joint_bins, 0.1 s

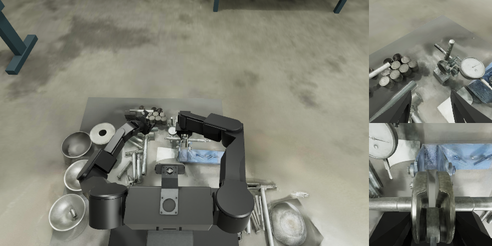R joints -72 10 97 -67 -106 -59 67, 483 -43 280, -17 1 -99, -5 -100 0, 42. L joints 35 -30 -39 71 41 -20 -31, 571 162 286, 62 -53 -57, -65 -76 0, 50. Camera -165 -41 1421, 55 0 -84, 1 -100 1

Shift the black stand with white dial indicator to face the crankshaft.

128 128 128 128 128 128 128 0 128 128 128 128 128 128 128 127
